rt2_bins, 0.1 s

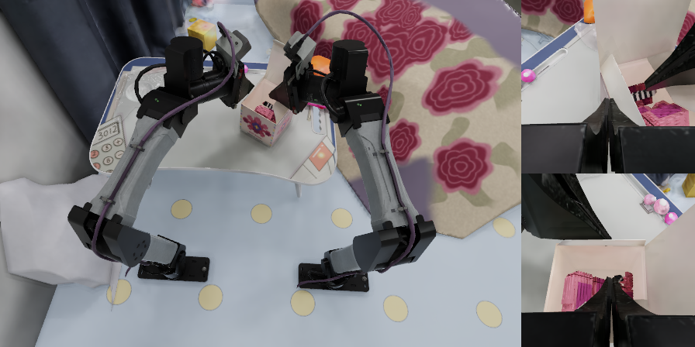R 341 -27 114, 46 85 -27, 88 -48 0, 0. L 359 30 116, 65 -71 -26, -74 -67 0, 0. Camera -171 -14 638, 49 1 -87, 5 -100 2

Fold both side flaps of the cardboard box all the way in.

0 128 128 128 128 128 128 255 128 128 128 128 128 128 255
